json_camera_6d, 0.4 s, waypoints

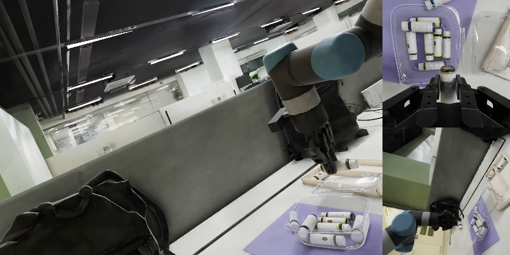R 336 86 627, 49 85 17, 58 -47 67, 22. Camera 435, -40 -91 -7
{"arm": {"position": [0.336, 0.086, 0.627], "rotation": [-0.650, 0.226, 0.726, 0.580, -0.469, 0.666], "gripper": 0.022}}

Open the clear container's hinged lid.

{"arm": {"position": [0.304, 0.160, 0.631], "rotation": [-0.650, 0.227, 0.725, 0.648, -0.333, 0.685], "gripper": 0.001}}
